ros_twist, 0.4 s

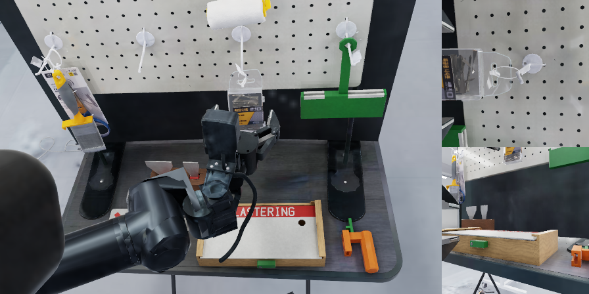R 310 -202 66, 90 43 0, 0 -1 -100, 31. L 565 -130 306, 99 -14 -5, -14 -99 -2, 91. Camera 9 -202 883, 63 14 -76, 8 -99 -12

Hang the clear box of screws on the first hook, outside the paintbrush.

right_twist: {linear: {x: 0.000, y: 0.000, z: 0.000}, angular: {x: 0.00, y: 0.00, z: 0.00}}
right_gripper: {position: 0.032}
left_twist: {linear: {x: 0.016, y: -0.003, z: 0.001}, angular: {x: 0.00, y: 0.02, z: 0.01}}
left_gripper: {position: 0.051}
